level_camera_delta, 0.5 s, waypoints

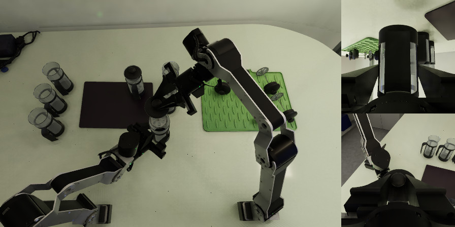R -45 533 281, -80 50 -33, -38 0 92, 26. L -47 748 285, 58 43 69, -76 0 64, 69. Camera 867, -1 91 42, 100 1 0

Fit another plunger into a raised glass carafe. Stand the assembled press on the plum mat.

R501559502499500499474 L500500500500500500459
